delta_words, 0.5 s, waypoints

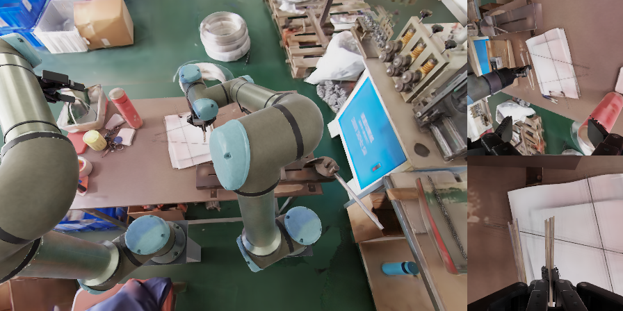R -138 847 585, 3 100 -3, -99 2 -11, 5. L -508 554 518, 64 70 30, -75 66 7, 88. Camera 935, 0 89 46, 100 0 0

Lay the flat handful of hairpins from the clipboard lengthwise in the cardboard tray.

R right 21 up 13 away 2 tipaway 0 close 5 L right 0
